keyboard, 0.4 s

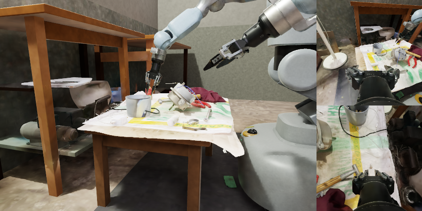R -51 177 1184, -26 96 -11, -92 -21 34, 26. L 153 26 643, -66 59 46, 55 -3 83, 104. Camera 230, 0 20 98, 100 1 0

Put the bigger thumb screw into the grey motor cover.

R> a4 f10 s2
